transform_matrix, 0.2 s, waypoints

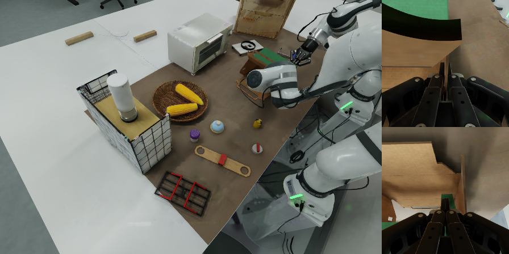R 392 -106 91, 8 67 -74, -99 13 1, 0. L 380 68 66, -13 -83 -55, -99 12 4, 4. Camera 241 956 716, 35 -45 -82, -73 -68 6
right matrix: -0.105 -0.991 0.078 0.392 -0.730 0.130 0.671 -0.106 -0.676 0.013 -0.737 0.091; gripper: 0.000
left matrix: -0.033 -0.992 -0.125 0.380 -0.549 0.123 -0.827 0.068 0.835 0.041 -0.548 0.066; gripper: 0.004

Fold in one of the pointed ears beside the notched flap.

right matrix: -0.093 -0.992 0.080 0.360 -0.738 0.123 0.664 -0.140 -0.668 0.003 -0.744 0.104
left matrix: -0.029 -0.990 -0.136 0.379 -0.545 0.130 -0.828 0.070 0.838 0.050 -0.544 0.061; gripper: 0.000
